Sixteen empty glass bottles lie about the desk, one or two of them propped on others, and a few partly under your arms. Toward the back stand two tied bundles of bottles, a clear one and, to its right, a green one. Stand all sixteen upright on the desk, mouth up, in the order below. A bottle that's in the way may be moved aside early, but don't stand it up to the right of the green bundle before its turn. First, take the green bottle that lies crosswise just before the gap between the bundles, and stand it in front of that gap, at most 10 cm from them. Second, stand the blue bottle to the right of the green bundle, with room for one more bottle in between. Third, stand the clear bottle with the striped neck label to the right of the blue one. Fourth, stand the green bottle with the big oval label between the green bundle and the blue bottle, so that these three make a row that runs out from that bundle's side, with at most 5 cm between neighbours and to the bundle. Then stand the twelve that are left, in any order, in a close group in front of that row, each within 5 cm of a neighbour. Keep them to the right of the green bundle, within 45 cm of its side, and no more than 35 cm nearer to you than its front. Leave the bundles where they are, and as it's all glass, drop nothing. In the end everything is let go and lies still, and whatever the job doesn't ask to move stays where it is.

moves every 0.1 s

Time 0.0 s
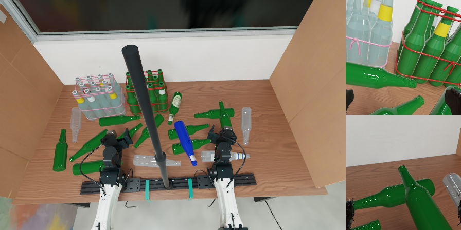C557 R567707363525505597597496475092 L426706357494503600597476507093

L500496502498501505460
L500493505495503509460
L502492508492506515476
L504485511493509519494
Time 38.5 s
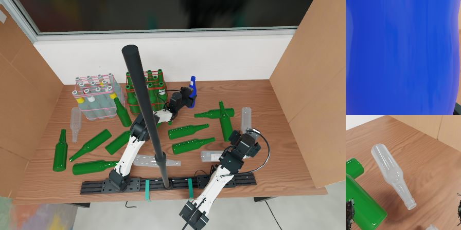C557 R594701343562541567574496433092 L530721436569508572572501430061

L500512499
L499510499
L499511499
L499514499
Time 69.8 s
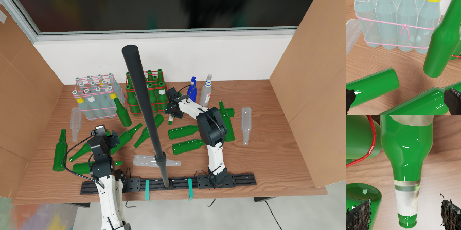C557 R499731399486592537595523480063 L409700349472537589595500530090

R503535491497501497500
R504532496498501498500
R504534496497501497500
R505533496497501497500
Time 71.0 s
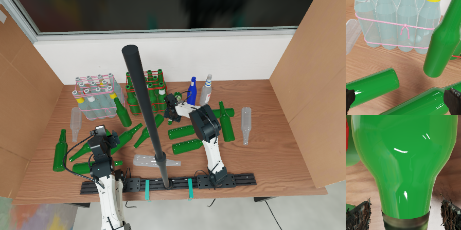C557 R496747402486592537595523479063 L409700349472537589595500530090

R502502506
R502500505
R503499504
R503499504
R503499504
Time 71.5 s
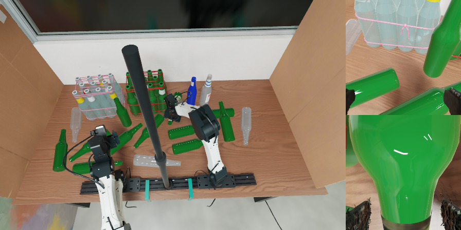C557 R496747403486592537595523479063 L409700349472537589595500530090

R503499504
R503500503
R502500502
hold
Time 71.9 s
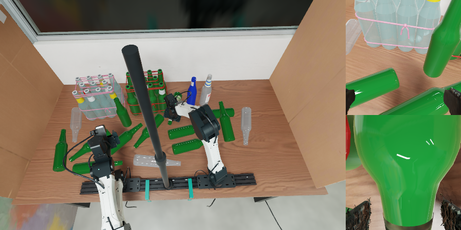C557 R496747403486591538595523479063 L409700349472537589595500530090

hold
hold
R500501500500500500460
R500501500500500500460
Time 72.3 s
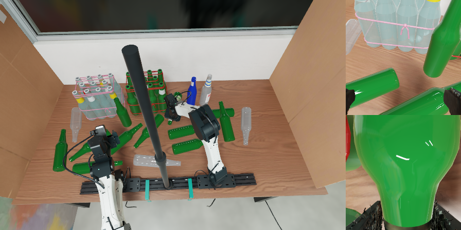C557 R496747403486591539595523479042 L409700349472537589595500530090

R500501500500500500460
R500501499500500500462
R500501499500500500462
R500501499500500500462
R500492499501499500490
R500483499502500501490
R500473498503499502490
R499463497504499502490
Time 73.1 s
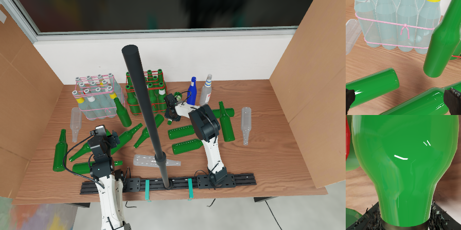C557 R497747403487592538595522479039 L409700349472537589595500530090

R500451493504499502490
R500441492505499503490
R500443495505499505490
R498449498506499506490
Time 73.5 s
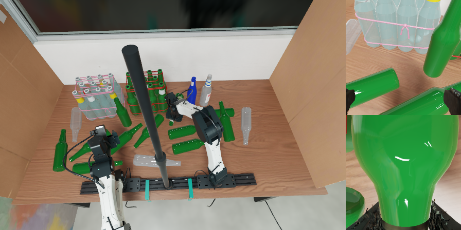C557 R499740397488594533596520478039 L409700349472537589595500530090

R498457500505498506490
R498463499504498505490
R498465499504498505490
R498463501506498505490
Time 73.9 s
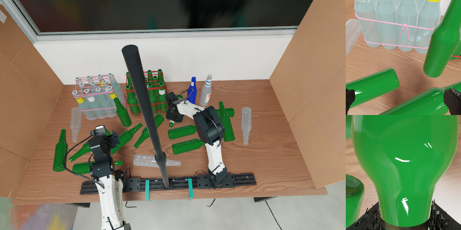C557 R499739394487595528596519479039 L409700349472537589595500530090

R499462501506498505490
R500463502506498504490
R500466504507498504490
R500468506507499503490
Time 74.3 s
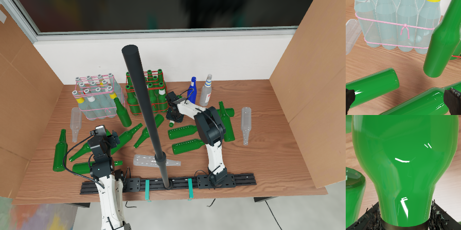C557 R499738392486596526596520479039 L409700349472537589595500530090

R500467507508499503490
R500467508508499503490
R499467508508499503490
R499470508508499503490
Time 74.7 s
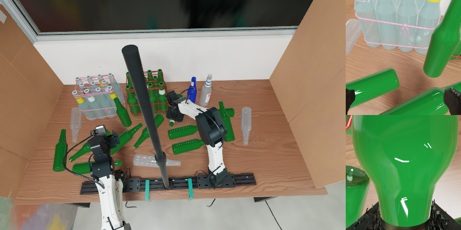C557 R499735393485595527596521479039 L409700349472537589595500530090

R499478507506499503490
R499487505504499501490
R499495504
R498498503
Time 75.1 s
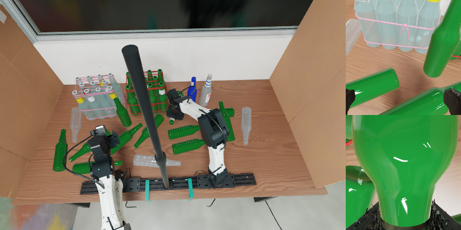C557 R499730394483593531595524481039 L409700349472537589595500530090

R498498503
R499499502
hold
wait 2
R496495491497500502490
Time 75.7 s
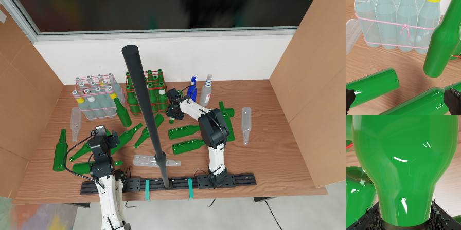C557 R499730394482593532595524481039 L409700349472537589595500530090

R493489480494500504490
R490483470491501507490
R487477464489502510490
R484473462487503513490
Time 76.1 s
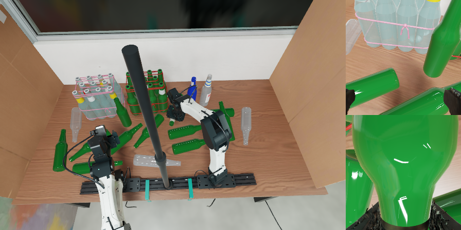C557 R499726388481595525595525479039 L409700349472537589595500530090

R483473461485505514490
R481472463483507515490
R479469464482507516490
R475467466481508517490
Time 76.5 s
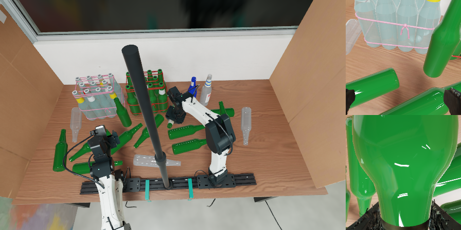C557 R497716377472595511590530469039 L409700349472537589595500530090

R473467468480508518490
R470467469479507519490
R468467469478507519490
R466466470477507519490
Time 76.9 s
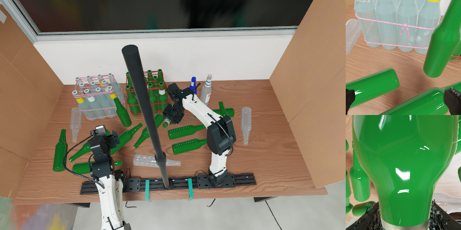C557 R489704369458591497582536455039 L409700349472537589595500530090

R465466470476506519490
R465467471474506520490
R465470471472505519490
R465474471469505518490
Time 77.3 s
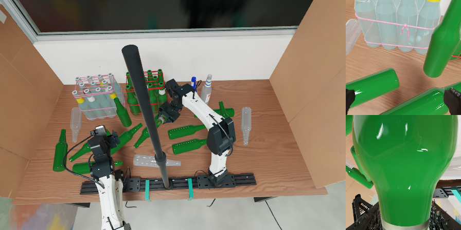C557 R481690363443581486572541444039 L409700349472537589595500530090

R464478471468504518490
R467486472465503516490
R470491472463503514490
R474495473462503513490
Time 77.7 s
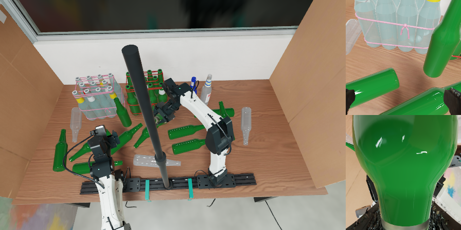C557 R474684358433570474565537433039 L409700349472537589595500530090

R476496473462503512490
R478503473460502511490
R480512472458501509490
R484525474459500507490
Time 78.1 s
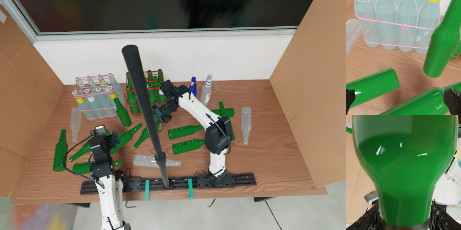C557 R469680354425554462558526423039 L409700349472537589595500530090

R486531477462499506490
R489531479466499505490
R492524481471498504490
R496520483475498503490
